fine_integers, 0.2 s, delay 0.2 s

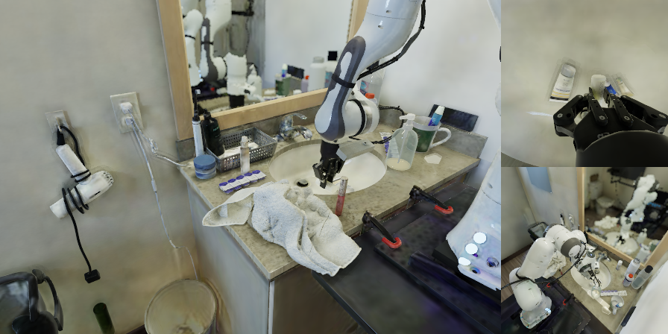R 476 -56 -73, -1 3 -100, -1 100 3, 29. Camera -99 622 503, 72 -46 -51, -54 -84 -1
47600,-5586,-7330,234,-31335,-441,2887

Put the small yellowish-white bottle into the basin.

48339,-6396,-9572,70,-31430,23,42
